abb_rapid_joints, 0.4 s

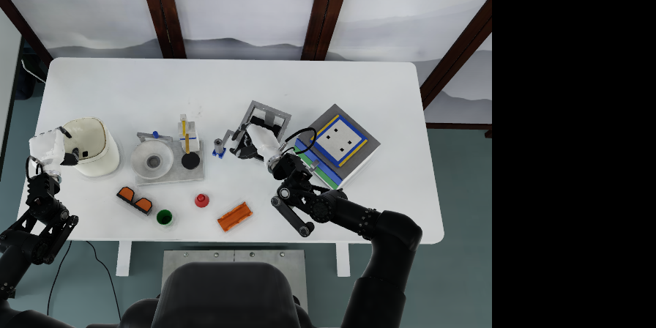R joints 67 -20 4 81 -51 -24 -27, 501 -15 169, 13 93 -34, 99 -13 1, 22, tips -55 125 176, -62 173 194, -61 125 142, -81 131 131, -100 135 121. L joints -26 51 -50 -86 99 7 34, 507 414 156, 56 -33 -76, 81 41 42, 29, tips 44 109 194, 51 167 207, 49 121 147, 71 121 140, 92 120 134. Camera 59 -41 1165, 36 -1 -93, 0 -100 1
T_ROB_R: MoveAbsJ [67.3,-19.9,3.9,81.3,-51.0,-24.3,-27.1], vmax, fine, tool0;
T_ROB_R: g_MoveTo 22.3;
T_ROB_R: Set_thumb [-54.6,125.5,176.1];
T_ROB_R: Set_index [-62.5,173.1,193.6];
T_ROB_R: Set_middle [-60.5,125.3,141.7];
T_ROB_R: Set_ring [-80.6,130.7,131.3];
T_ROB_R: Set_little [-100.4,135.3,121.4];
T_ROB_L: MoveAbsJ [-26.0,50.7,-49.9,-86.3,98.7,7.2,34.4], vmax, fine, tool0;
T_ROB_L: g_MoveTo 28.9;
T_ROB_L: Set_thumb [44.0,109.3,194.1];
T_ROB_L: Set_index [51.0,167.1,206.6];
T_ROB_L: Set_middle [48.6,120.5,146.9];
T_ROB_L: Set_ring [70.6,121.0,139.8];
T_ROB_L: Set_little [92.1,120.3,134.1];

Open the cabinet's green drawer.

T_ROB_R: g_MoveTo 20.7;
T_ROB_R: Set_thumb [-54.6,125.3,176.2];
T_ROB_R: Set_index [-62.5,173.2,193.6];
T_ROB_L: MoveAbsJ [-27.1,53.4,-51.3,-89.5,96.3,4.0,36.2], vmax, fine, tool0;
T_ROB_L: g_MoveTo 32.8;
T_ROB_L: Set_thumb [44.0,109.9,194.1];
T_ROB_L: Set_index [51.0,167.0,206.5];
